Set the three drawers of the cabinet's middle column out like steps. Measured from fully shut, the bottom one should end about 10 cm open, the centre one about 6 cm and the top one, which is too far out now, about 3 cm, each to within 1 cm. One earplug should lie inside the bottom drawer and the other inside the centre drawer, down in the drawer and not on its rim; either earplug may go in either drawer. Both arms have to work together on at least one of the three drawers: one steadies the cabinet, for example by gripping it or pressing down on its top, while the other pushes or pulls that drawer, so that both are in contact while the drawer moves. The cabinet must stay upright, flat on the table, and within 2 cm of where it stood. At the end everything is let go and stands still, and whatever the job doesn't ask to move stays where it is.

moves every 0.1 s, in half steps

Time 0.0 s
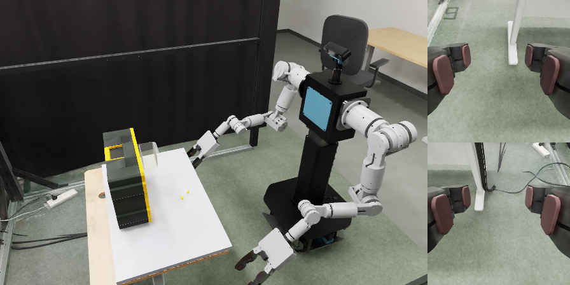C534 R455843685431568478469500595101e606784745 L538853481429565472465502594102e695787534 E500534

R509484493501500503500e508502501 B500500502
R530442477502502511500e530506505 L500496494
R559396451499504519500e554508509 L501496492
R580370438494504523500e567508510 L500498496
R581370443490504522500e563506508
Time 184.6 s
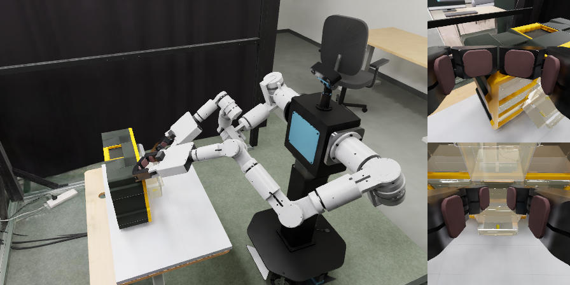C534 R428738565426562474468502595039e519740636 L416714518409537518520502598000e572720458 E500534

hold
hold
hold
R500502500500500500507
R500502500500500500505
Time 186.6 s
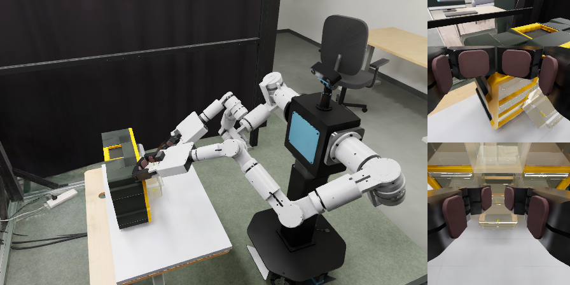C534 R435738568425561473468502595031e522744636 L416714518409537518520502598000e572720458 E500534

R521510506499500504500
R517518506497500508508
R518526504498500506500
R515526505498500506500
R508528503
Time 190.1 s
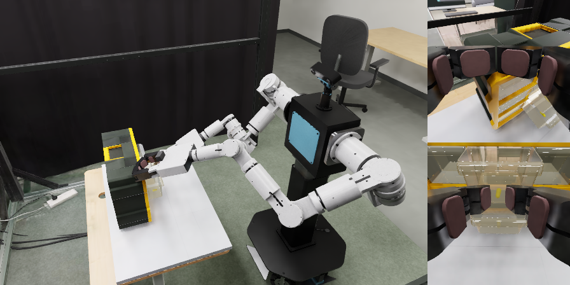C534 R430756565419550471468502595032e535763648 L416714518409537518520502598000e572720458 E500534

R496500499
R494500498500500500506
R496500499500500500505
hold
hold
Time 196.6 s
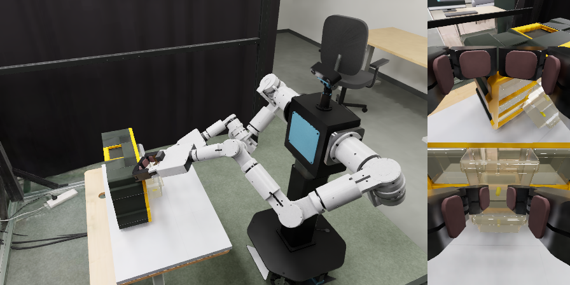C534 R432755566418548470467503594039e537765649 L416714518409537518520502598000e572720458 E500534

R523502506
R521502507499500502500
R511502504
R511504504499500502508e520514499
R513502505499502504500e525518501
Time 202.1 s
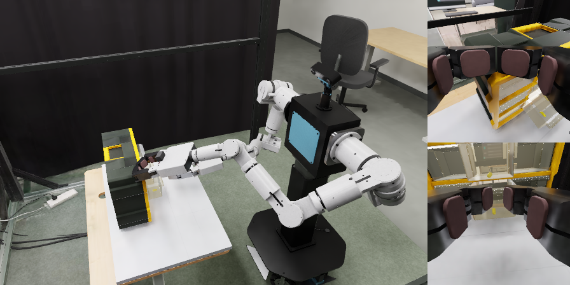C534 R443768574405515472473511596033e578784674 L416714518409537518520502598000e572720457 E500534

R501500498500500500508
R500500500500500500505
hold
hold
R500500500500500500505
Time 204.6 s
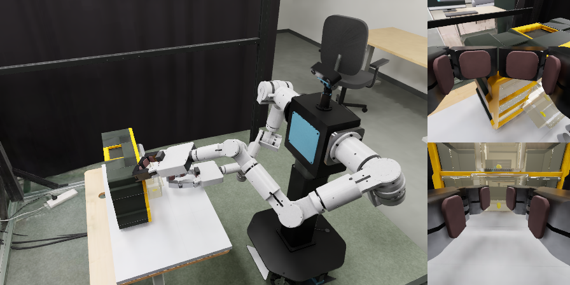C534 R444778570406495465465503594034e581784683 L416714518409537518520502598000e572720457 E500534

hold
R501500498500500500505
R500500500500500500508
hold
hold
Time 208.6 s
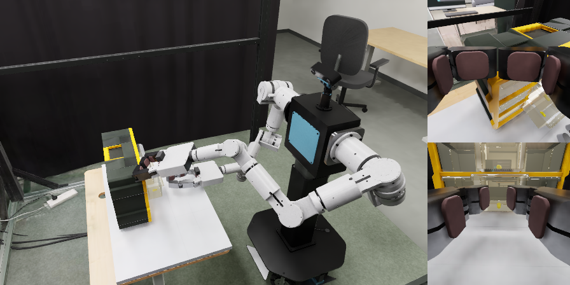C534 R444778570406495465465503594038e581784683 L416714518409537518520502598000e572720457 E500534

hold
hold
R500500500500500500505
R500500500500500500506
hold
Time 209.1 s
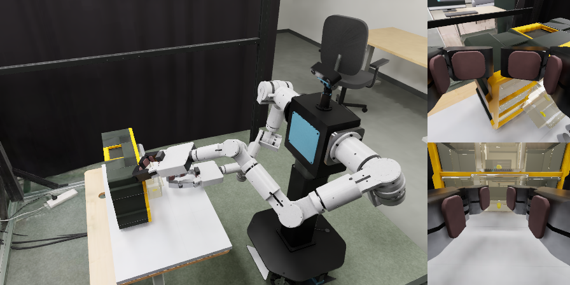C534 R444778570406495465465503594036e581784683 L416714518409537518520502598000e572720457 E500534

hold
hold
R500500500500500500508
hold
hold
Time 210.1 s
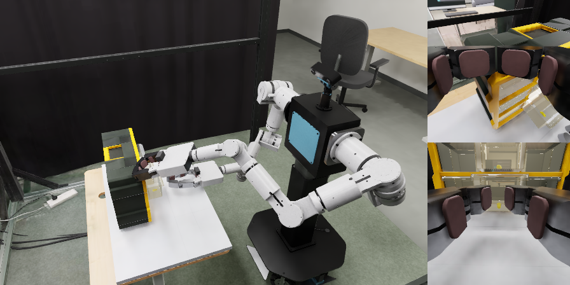C534 R444778570406495465465503594031e580784683 L416714518409537518520502598000e572720457 E500534

R486500497
R484500498500500500508
R486498497
R488500498
R488500498
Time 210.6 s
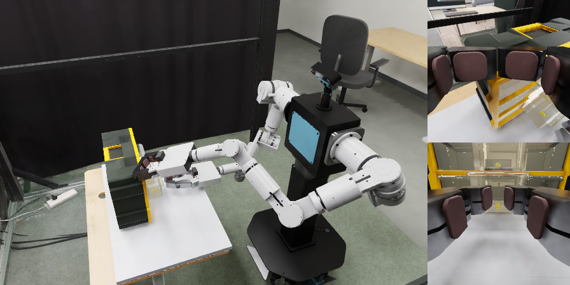C534 R440778569406495465465503594031e578784682 L416714518409537518520502598000e572720458 E500534

R488498498500500500505
R490498499500500500506
R492500499
R492500499
R494500500
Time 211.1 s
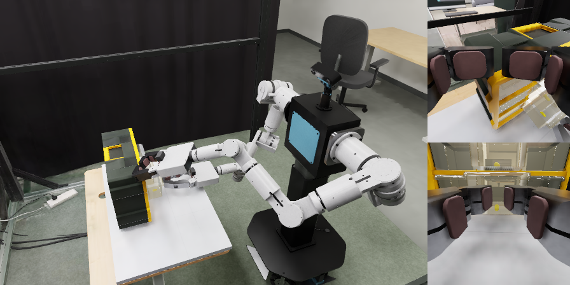C534 R438778569406495465465502594034e577783682 L416714518409537518520502598000e572720458 E500534

R496500499500500500508
R496500499
R496500499
R494500498
R494500500500500500505
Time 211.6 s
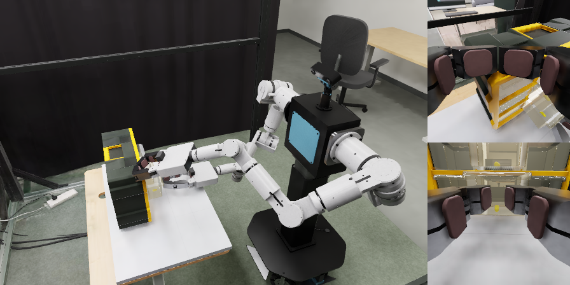C534 R437778568407495465465502594036e576783681 L416714518409537518520502598000e572720458 E500534

R496500501500500500507
R494500498
R494500498
R496498499
R496498499500500500508
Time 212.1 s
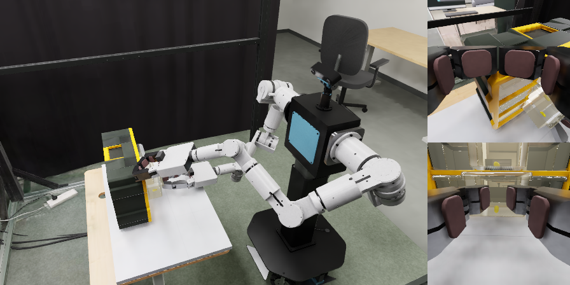C534 R435778568407495465465503594039e575783681 L416714518409537518520502598000e572720458 E500534

R494500498
R494500498
hold
R500500500500500500507
R500500500500500500506
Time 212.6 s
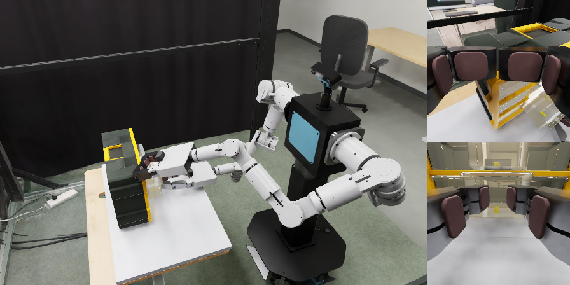C534 R435777568407495465465503594038e574783680 L416714518409537518520502598000e572720458 E500534

hold
hold
R500502500500500500505
R500500500500500500507
hold
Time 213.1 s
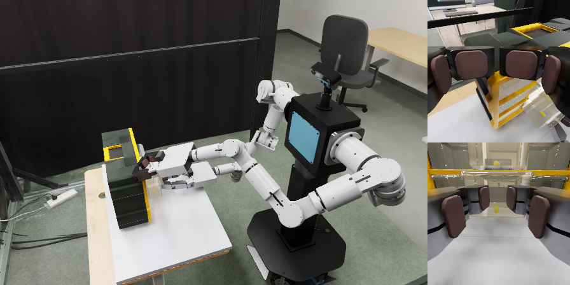C534 R435778568406496465465502594036e574783680 L416714518409537518520502598000e572720458 E500534

hold
hold
R499500502500500500507
hold
hold
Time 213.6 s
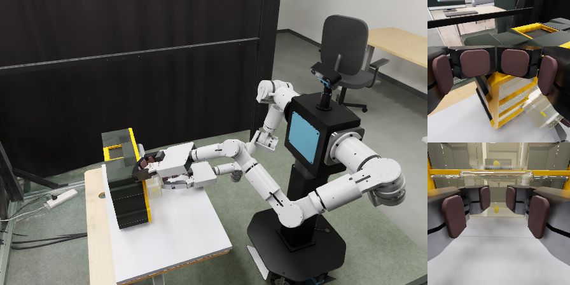C534 R435778568407496465465503594033e574783680 L416714518409537518520502598000e572720458 E500534

hold
R500500500500500500507
R500502500500500500506
hold
hold
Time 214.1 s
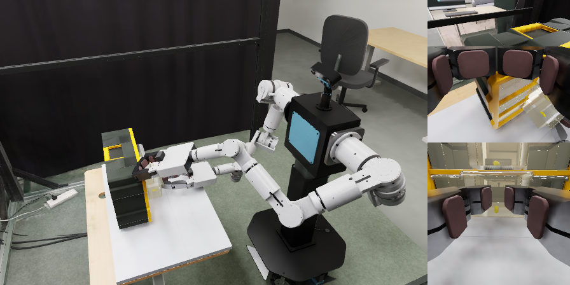C534 R435778568406496465465503594031e574783680 L416714518409537518520502598000e572720458 E500534

hold
R500500500500500500508
hold
hold
hold
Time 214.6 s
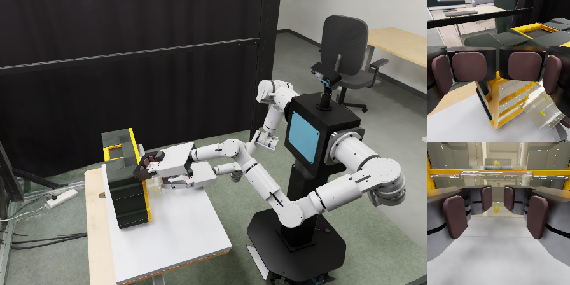C534 R435778568407496465465503594032e574783680 L416714518409537518520502598000e572720458 E500534

R500500500500500500505
R500500500500500500506
hold
hold
hold
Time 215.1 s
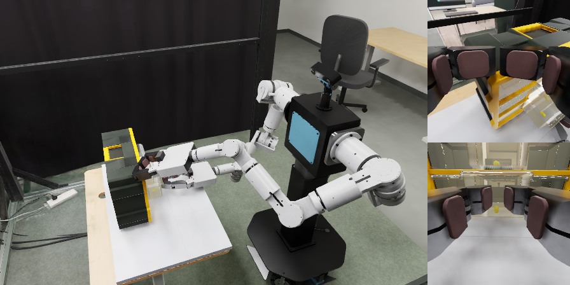C534 R435778568407496465465503594035e574783680 L416714518409537518520502598000e572720458 E500534

R500500500500500500508
hold
hold
hold
R500500500500500500509
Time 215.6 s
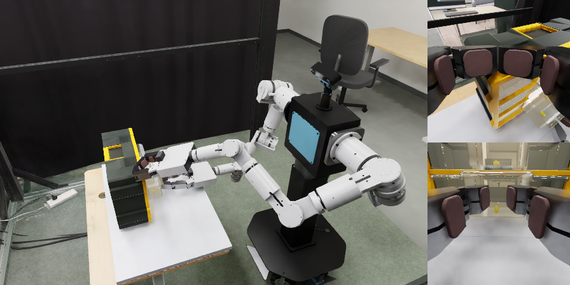C534 R435778568407496465465503594039e574783680 L416714518409537518520502598000e572720458 E500534

hold
hold
hold
R500502500500500500505
R500502500500500500506
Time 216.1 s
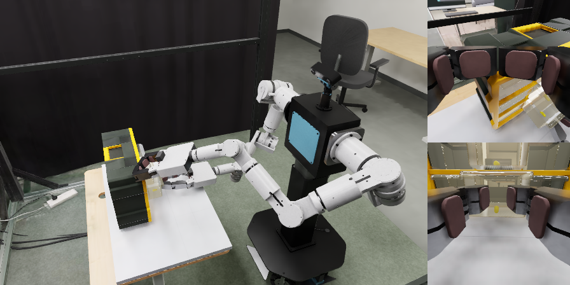C534 R435778568407496465465503594039e574783680 L416714518409537518520502598000e572720458 E500534

hold
hold
hold
R500500500500500500507
R500500500500500500505
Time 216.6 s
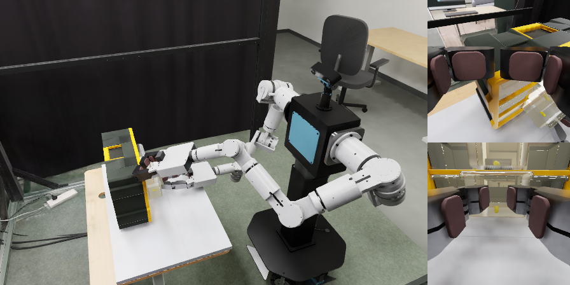C534 R435778568407496465465503594039e574783680 L416714518409537518520502598000e572720458 E500534

hold
hold
R500500500500500500505
R500500500500500500508
hold
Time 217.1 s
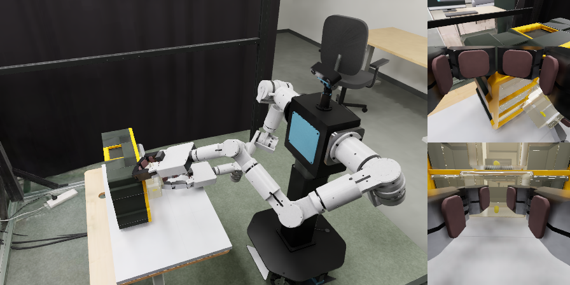C534 R435778568407496465465503594036e574783680 L416714518409537518520502598000e572720458 E500534

hold
hold
R500500500500500500508
hold
hold
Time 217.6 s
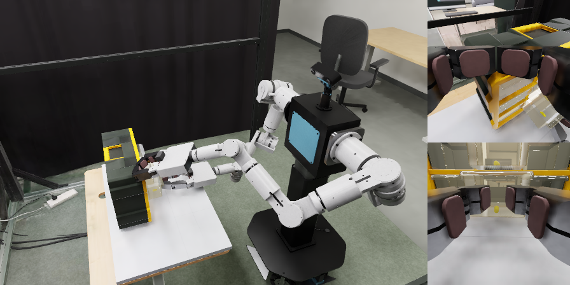C534 R435778568407496465465503594032e574783680 L416714518409537518520502598000e572720458 E500534

hold
R500500500500500500507
R500500500500500500506
hold
hold
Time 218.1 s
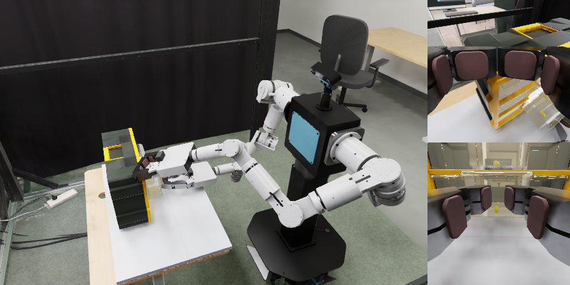C534 R435778568407496465465503593030e574783680 L416714518409537518520502598000e572720458 E500534

hold
R500500500500500500509
hold
hold
hold
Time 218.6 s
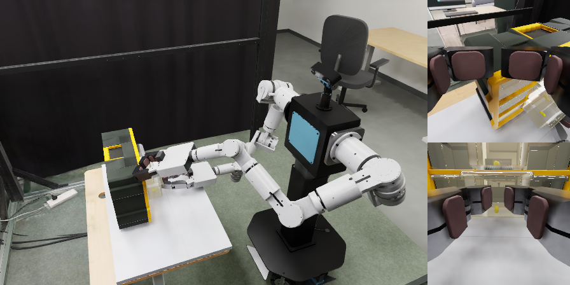C534 R435778568407496465465503593033e574783680 L416714518409537518520502598000e572720458 E500534

R500500500500500500506
R501500498500500500506
hold
hold
hold
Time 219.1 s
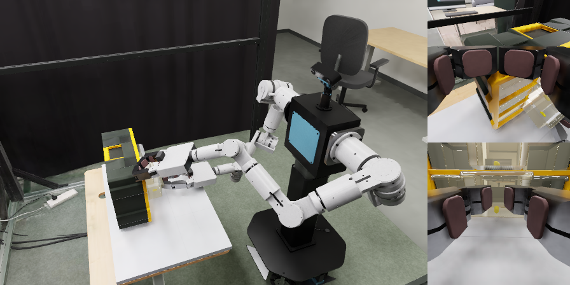C534 R435778568407496465465503593035e574783680 L416714518409537518520502598000e572720458 E500534

R500500500500500500507
hold
hold
hold
R498494499500500500507
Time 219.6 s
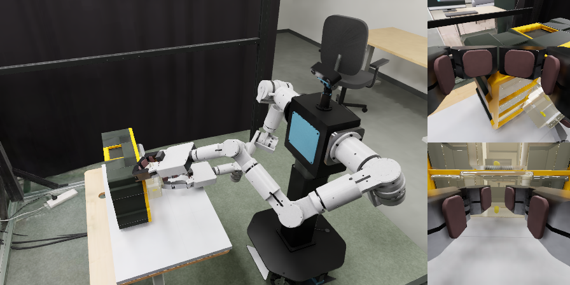C534 R434778568407496465465503594036e574783680 L416714518409537518520502598000e572720458 E500534

R496488499500500500507
R498486499
R500488500
R501494503
R503500503500502500505
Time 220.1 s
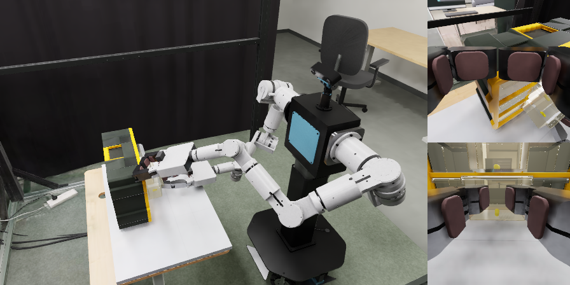C534 R434776568406496465465503593036e575783680 L416714518409537518520502598000e572720457 E500534

R504500501
R504498499
R504498501
R504500501
R506498502
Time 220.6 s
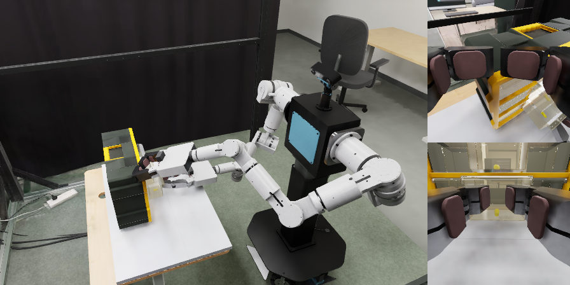C534 R435776568406496465465504594036e576784680 L416714518409537518520502598000e572720457 E500534

R506498502
R504500501
hold
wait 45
R500512500
R500520500
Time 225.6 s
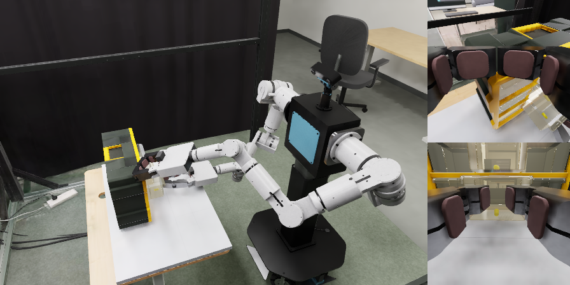C534 R436776569406496466466503594036e576784680 L416714518409537518520502598000e572720457 E500534

R500520500
R507512505 L500496500
R515504505 L500492500
R515502505 L500492500
R513504505 L500490500
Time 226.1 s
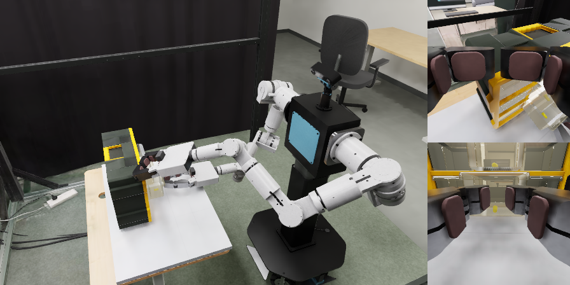C534 R438778570406495466466503594036e577784681 L416714518409537518520502598000e572719457 E500534

R513504505 L500492500
R509502503 L500494500
R508502503 L500494500
R508500503 L502492501
R509500503 L502492501
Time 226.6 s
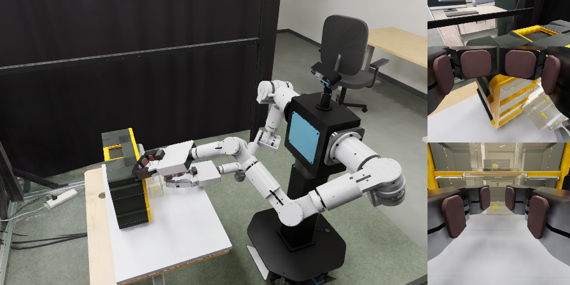C534 R440778571406495466466503594036e579784682 L417712517409537518520502598000e572718457 E500534

R508500503 L502494501
R507500505 L502494501
R506500502 L502494501
R506500502 L502494501
R506500502 L500494500
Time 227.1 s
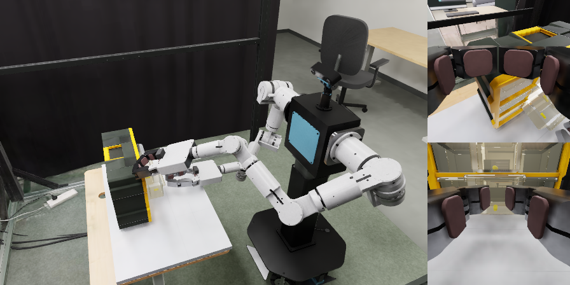C534 R442777571406495466466503594036e580784683 L417711517409538517519502598000e571717457 E500534

R504500501 L500496500
R504500501 L501496503
R506500502 L502496501
R506500502 L502494501
R504502501 L500496500
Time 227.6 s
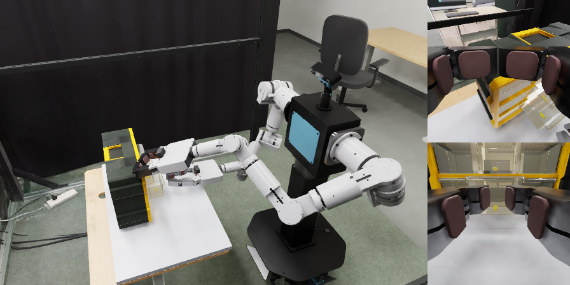C534 R443777572406495466466503594036e581784684 L417710518409538517519502598000e571716458 E500534

R504502501 L499496502
R504500501 L502496501
R506500502 L502494501
R506500502
L500498500
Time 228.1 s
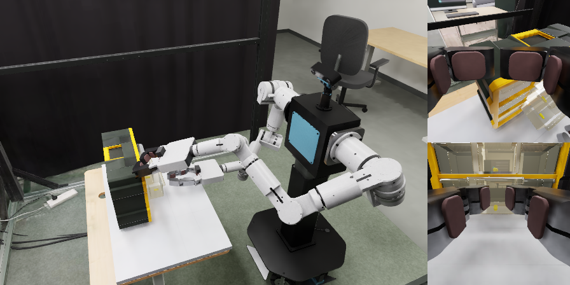C534 R444776572406495466466503594036e582784684 L417709518409537517519502598000e571716458 E500534

hold
hold
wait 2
R509496503500498500540 L506490500500500500540
R519490507500498500540 L513480500500500500540
R520490509500500500538 L515478499500500500540
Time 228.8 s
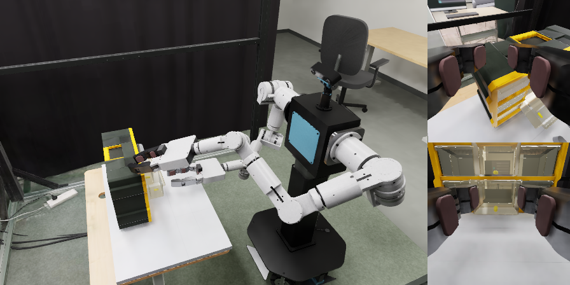C534 R447775573406495465465503594084e584784686 L419706518409538518520502598050e571715458 E500534

R521492507500500500527 L513482500500500500540
R519492507500500500508 L511484500500500500540
R513494507 L508486501500500500525
R515492505 L513486500500500500509
R519488507 L522484499
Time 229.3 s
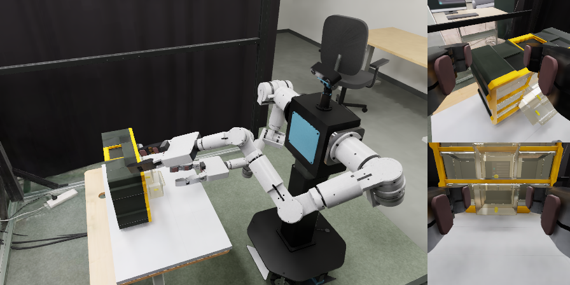C534 R451772575406495465465503594101e588783688 L423702518409538518520502598102e571713457 E500534

R519486507 L523482500
R519486507 L522482499
R521486507 L522484499
R517488506 L517486500
R508496503 L508492501
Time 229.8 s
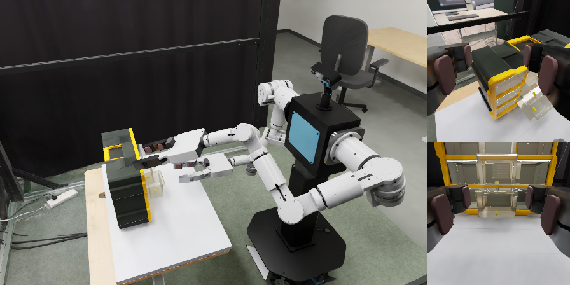C534 R456768577406495465465503594101e592783690 L428698518409538518520502598102e571712455 E500534

hold
hold
hold
hold
hold
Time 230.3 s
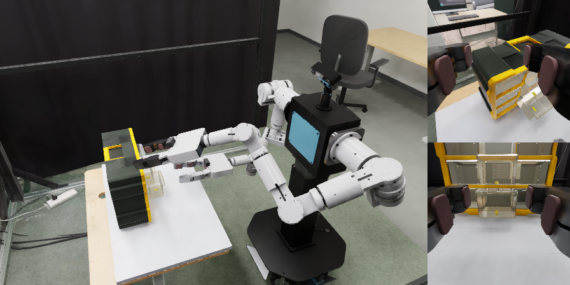C534 R456768577406495465465503594101e592783690 L428698518409538518520502598102e571712455 E500534

hold
hold
hold
hold
hold
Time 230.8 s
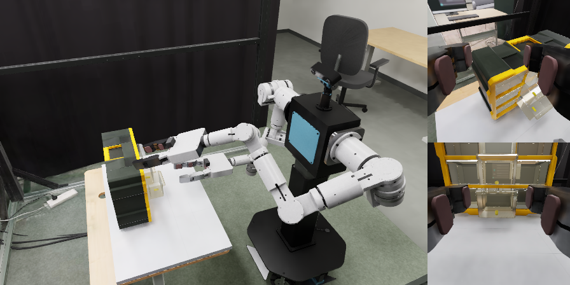C534 R456768577406495465465503594101e592783690 L428698518409538518520502598102e571712455 E500534

hold
hold
hold
hold
hold
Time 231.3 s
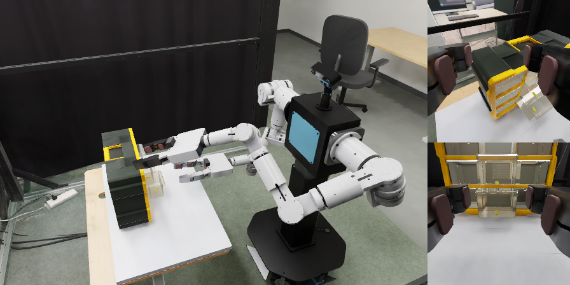C534 R456768577406495465465503594101e592783690 L428698518409538518520502598102e571712455 E500534

done
